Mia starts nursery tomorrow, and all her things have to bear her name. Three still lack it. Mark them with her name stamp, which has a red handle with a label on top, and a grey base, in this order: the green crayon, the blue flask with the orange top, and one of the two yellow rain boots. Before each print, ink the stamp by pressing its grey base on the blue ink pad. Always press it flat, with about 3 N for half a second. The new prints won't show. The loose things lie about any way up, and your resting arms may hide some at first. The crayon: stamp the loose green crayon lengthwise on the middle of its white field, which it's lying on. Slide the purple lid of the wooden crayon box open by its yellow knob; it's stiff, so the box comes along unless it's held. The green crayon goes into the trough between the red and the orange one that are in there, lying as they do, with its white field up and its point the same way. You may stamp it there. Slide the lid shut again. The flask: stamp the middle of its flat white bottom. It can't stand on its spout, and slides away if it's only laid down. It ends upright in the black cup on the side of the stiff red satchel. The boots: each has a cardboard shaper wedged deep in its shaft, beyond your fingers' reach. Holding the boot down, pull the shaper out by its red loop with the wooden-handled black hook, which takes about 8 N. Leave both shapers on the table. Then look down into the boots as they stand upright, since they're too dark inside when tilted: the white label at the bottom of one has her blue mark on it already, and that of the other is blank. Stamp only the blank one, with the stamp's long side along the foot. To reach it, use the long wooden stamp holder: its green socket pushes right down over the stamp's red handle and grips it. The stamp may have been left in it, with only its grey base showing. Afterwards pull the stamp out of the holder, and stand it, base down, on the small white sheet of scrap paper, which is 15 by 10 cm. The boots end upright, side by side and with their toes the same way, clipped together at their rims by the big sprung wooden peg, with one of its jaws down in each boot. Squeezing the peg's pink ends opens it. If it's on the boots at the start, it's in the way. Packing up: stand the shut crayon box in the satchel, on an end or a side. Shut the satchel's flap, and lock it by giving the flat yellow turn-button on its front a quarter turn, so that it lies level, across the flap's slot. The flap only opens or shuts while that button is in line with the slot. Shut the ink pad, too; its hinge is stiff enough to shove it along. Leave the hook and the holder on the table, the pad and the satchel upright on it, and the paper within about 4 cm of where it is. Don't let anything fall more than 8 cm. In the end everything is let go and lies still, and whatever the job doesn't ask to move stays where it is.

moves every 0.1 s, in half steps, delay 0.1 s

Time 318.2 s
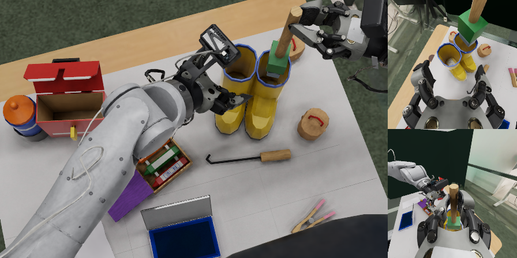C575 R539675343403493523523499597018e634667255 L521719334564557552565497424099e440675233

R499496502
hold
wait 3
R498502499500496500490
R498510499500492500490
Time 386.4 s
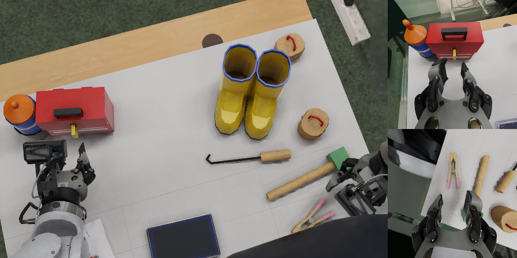C575 R572750280453580463438500578052e642645258 L443738304495549587600497507031e406666194

L499516525
L499522535
L497520532501500498500
L498518529
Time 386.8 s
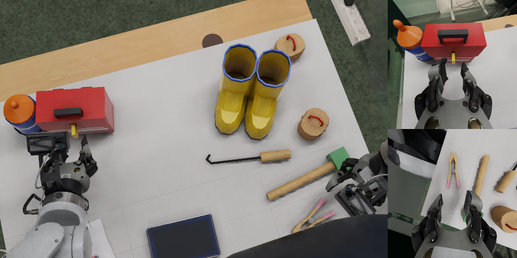C575 R572750280453580463438500578052e642645258 L443741309495550587600497507031e408669197

L497512520
L498506514
L498504506500500500469
L499502502500500500469
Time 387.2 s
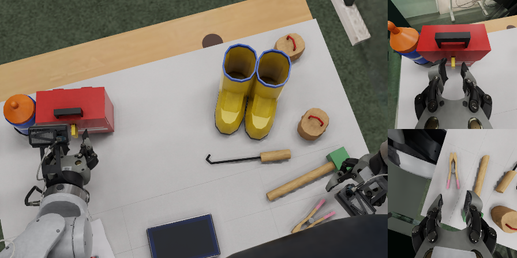C575 R572750280453580463438500578052e642645258 L443743312495549587600497507025e410670199

L499502502500500500481
L502502501499500498493
L502502501499500498493
L502502501500500500493
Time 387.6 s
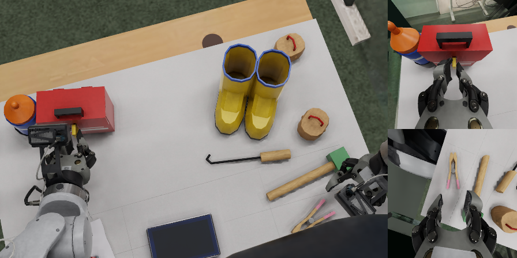C575 R572750280453580463438500578052e642645258 L443743312495549587600496507008e410670199

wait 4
L502500501501500490493
L502500501501500480493
L499500498502500461493
L496500499502500447493
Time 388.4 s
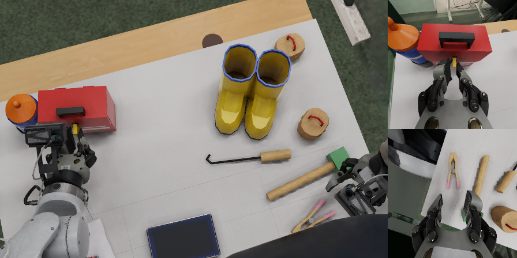C575 R572750280453580463438500578052e642645258 L444742313504548587598480506008e410671197

L492500498503498443493
L490500499503496445493
L490500499503496445493
L490498499503498445493
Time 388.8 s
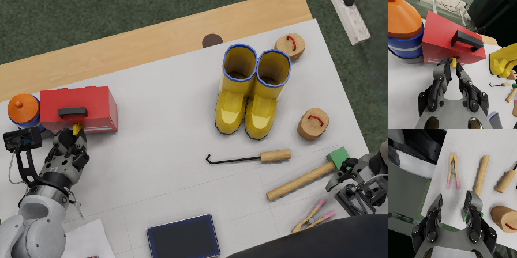C575 R572750280453580463438500578052e642645258 L445742312521542588584446505008e410671194

L489500501503498443493e520526489
L491500502503496443493e526532495
L491498504503494443493
L491498502503496443493
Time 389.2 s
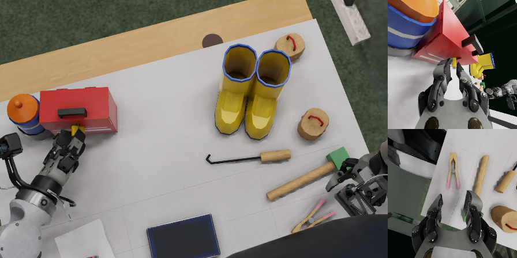C575 R572750280453580463438500578052e642645258 L445741312536528589555416504008e414676193

L491498504505496443493
L491498504505496443493
L491498504503496451493
L490498506503498459493
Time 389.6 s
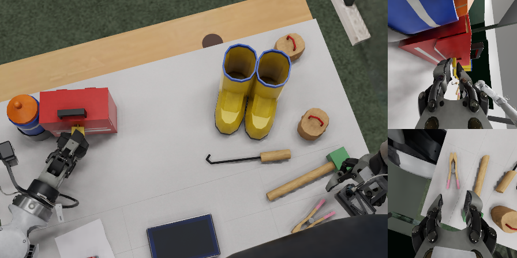C575 R572750280453580463438500578052e642645258 L445741312543509590517401502008e420682197

L490498506501498473493
L490498506502496484493e527518507
L491498504502498492493e518512501
L491498502
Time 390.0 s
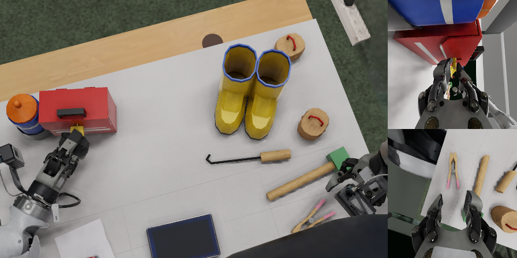C575 R572750280453580463438500578052e642645258 L444740312543500590499400501008e426685200

L493498502
L493496502
L493496502
L493498502
L493498502
L493496502
L493496502
L493498502
L493498502
L493496502
L493496502
L493498502
L493498502
L493496502
L493496502
L493496502
L494498500
L494498500
L494498500
L494498500
L494498500
L494498500
L496498501
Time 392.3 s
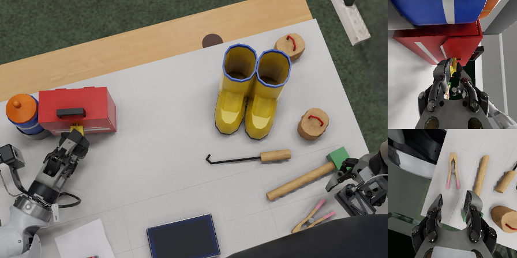C575 R572750280453580463438500578052e642645258 L444740312543500590499400501008e427686200

L498498501500498500520
L498498501500498500520
L500498500500500500516
L505502497
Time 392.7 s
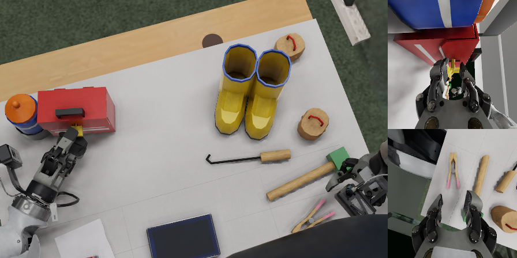C575 R572750280453580463438500578052e642645258 L443740313542499591499400500026e427686200

L505502497
L504502499
L504502499
L499502487
L492502475
L484504460
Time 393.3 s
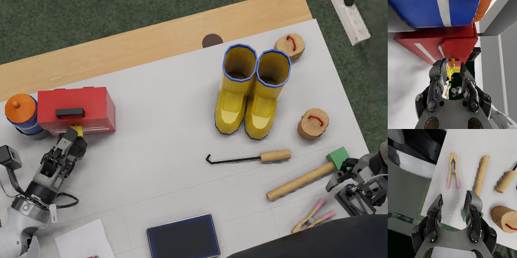C575 R572750280453580463438500578052e642645258 L442740311542499591498400500026e426685198

L482502452
L490502462
L495504474
L503500488e508506488
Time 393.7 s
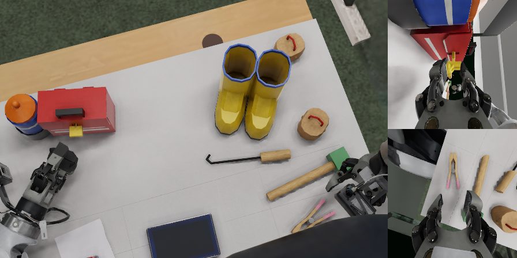C575 R572750280453580463438500578052e642645258 L438740304541500591499400500026e423684193

L504502495e508506492
L507500498
L509502498
L509502498
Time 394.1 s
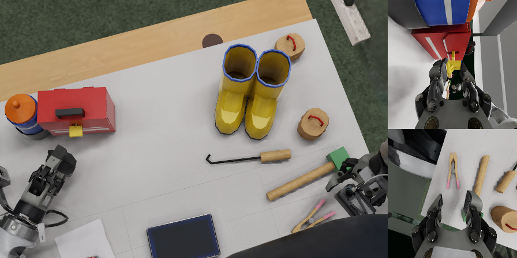C575 R572750280453580463438500578052e642645258 L438740303542500591499400500026e424685191

L507502498
L507502498
L507502498
L507502498
L506502500
L504502499
L504502499
L504502501
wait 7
R501508498498506499500
R504516495498510499500
R506514493500506500500
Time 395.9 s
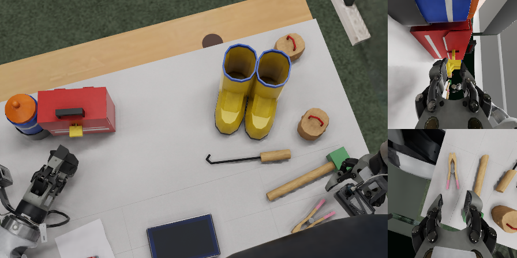C575 R572750280452580464440500580052e642646257 L439740303542500591498400500026e424685191

R504506495
hold
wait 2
R495506495
R492510492
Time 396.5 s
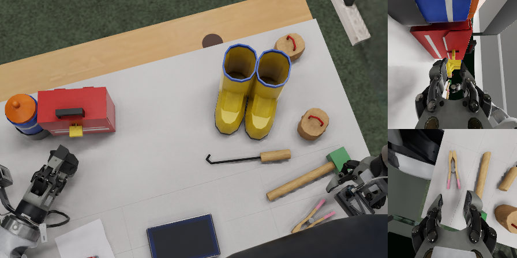C575 R573752279451580465441500581052e642646257 L439740303542500591498400500026e424685191

R483522485
R476530481
R479530478
R483526481498498499500
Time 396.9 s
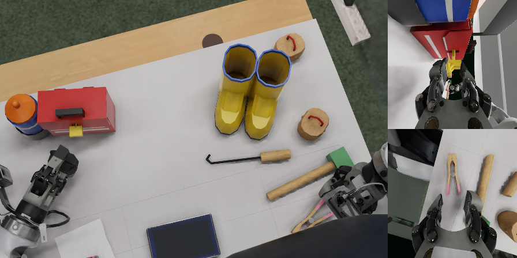C575 R569756277451580465442499581052e641648259 L439740303542500591498400500026e424685191

R489518489
R491512493
R497506497500500500460
R499502498500500500460
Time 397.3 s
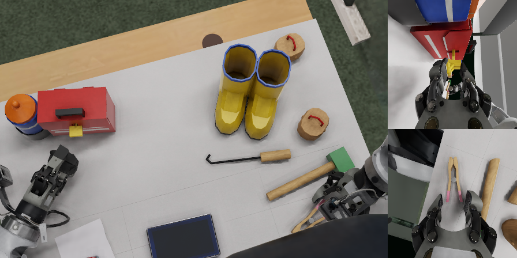C575 R567759275451580464441500581046e639650260 L439740303542500591498400500026e424685191

R500502500500500500460
R501502498500498500479e496494507
R501500498500498500485
R502500499501500498485
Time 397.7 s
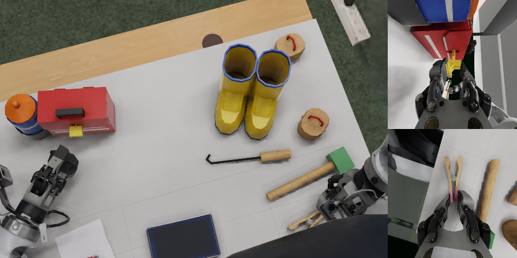C575 R567759275451580464441500580016e639650260 L439740303542500591498400500026e424685191

R502502501501500498485
R500502500
hold
hold
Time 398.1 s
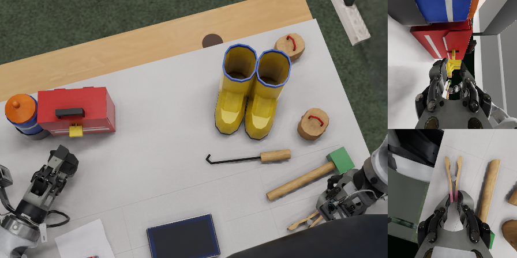C575 R567759275452580464441500580016e639649261 L439740303542500591498400500026e423684191

hold
R502486501 L497492497497502512500
R502470501 L493484494494504521500
R476436497504498499490 L487462486488508542508
R449414498509496496490 L487454480484510558508
R406408495518490495490 L485438479484514564510
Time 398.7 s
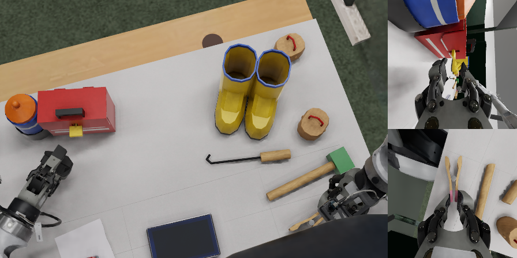C575 R563749274455583466440501580016e640647260 L436736302543521588527404510033e413675184

R384420493525488490490 L489442478484514564506
R378414512533480484490 L487438480484514564509e453418468
R389408540541474478490 L488438482484514564506e462424479
R408404576553470473490 L488434484484512564509
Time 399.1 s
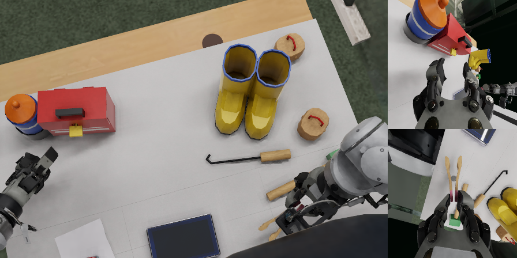C575 R544734277472594482431493572016e633645268 L432727297532552579568429518043e402658178

R424406593556468470490 L488436484484514564507
R434406604557470468490 L492436485485514562509
R437408607557470466490 L487438486484514564506
R450416615560470465490e382418561 L492444490487512555507
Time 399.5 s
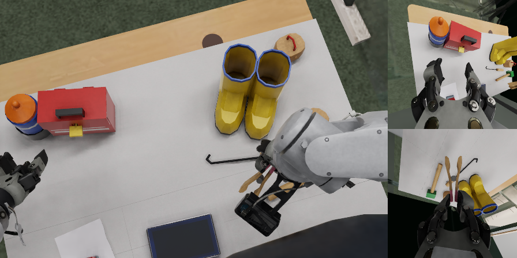C575 R533717297497598517416488553016e614638284 L428717293508572568594472518054e398648179

R460424622560472465490e391414540 L496450493490510545505
R484434633560474465490 L500466494494508529500
R498444636557476466490 L504476499497506518500
R509456633553478467490 L502492499498502508500
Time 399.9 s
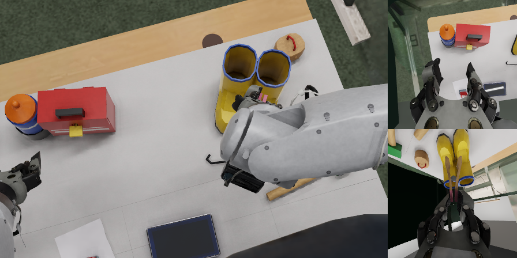C575 R529706319511584553406491534016e597627291 L427710292494576564599495515058e397646181

R513460634552478469490e465476505 L506496502
R511492588535486479490e468480504
R510518546518494486490
R502526515505498495490
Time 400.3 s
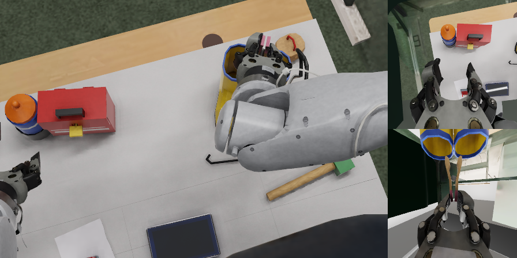C575 R531701341516561577402500520016e591624291 L427710292493577564599497515058e397646182

R501524502e477486500
R499512498e479478500
hold
R499496502
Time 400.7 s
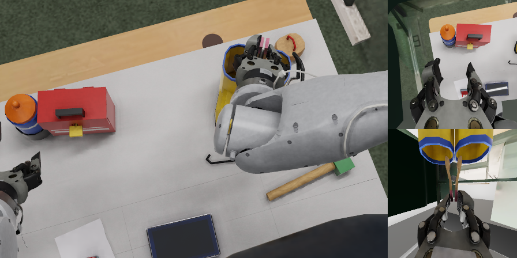C575 R531705342517560578402502520016e588624292 L427709292493577564599497514058e397646182

hold
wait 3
R500504500504500501490
R500508500508500500490
R499510498509498498490e469484500
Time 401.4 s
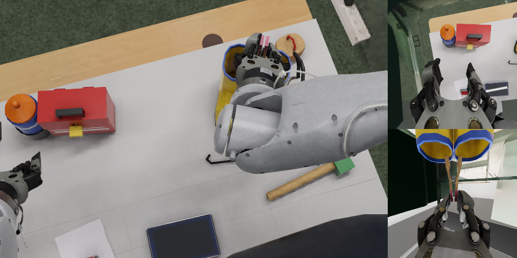C575 R531704343517559579402500520016e587623292 L427709292493577564599497514058e397646182

R497508497507498498490e461474498
R498498501
R498498501
hold
